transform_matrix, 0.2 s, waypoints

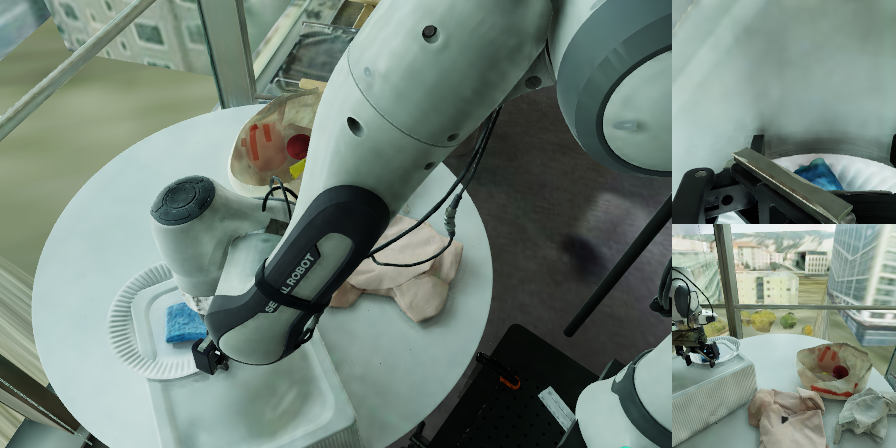R 500 295 157, 0 0 -100, -34 94 0, 87. Camera 162 425 862, 43 -45 -78, -72 -69 0
matrix: -0.942 -0.336 -0.001 0.500 -0.336 0.942 -0.003 0.295 0.002 -0.003 -1.000 0.157; gripper: 0.087

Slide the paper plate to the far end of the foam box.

matrix: -0.940 -0.341 -0.002 0.500 -0.341 0.940 -0.005 0.294 0.003 -0.004 -1.000 0.160
